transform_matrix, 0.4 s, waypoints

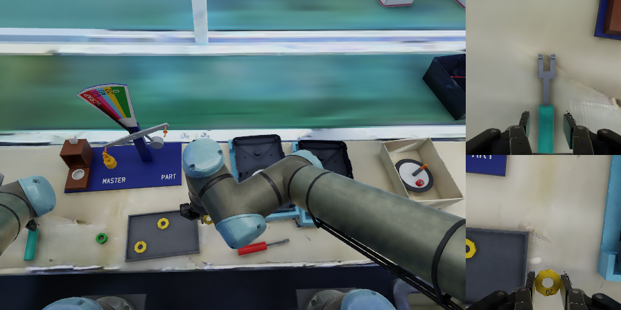R 256 33 73, 0 0 -100, 15 -99 0, 32. L 242 525 53, 0 0 -100, 19 -98 0, 43. Camera 4 1 799, 53 -5 -85, -3 -100 4
right matrix: 0.989 0.148 -0.003 0.256 0.148 -0.989 0.001 0.033 -0.003 -0.002 -1.000 0.073; gripper: 0.032
left matrix: 0.982 0.189 -0.001 0.242 0.189 -0.982 -0.005 0.525 -0.002 0.004 -1.000 0.053; gripper: 0.043

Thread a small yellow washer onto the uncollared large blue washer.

right matrix: 0.999 0.049 0.002 0.325 0.049 -0.999 -0.001 -0.066 0.002 0.001 -1.000 0.118; gripper: 0.000
left matrix: 0.982 0.190 -0.002 0.241 0.190 -0.982 -0.004 0.525 -0.003 0.004 -1.000 0.053; gripper: 0.042
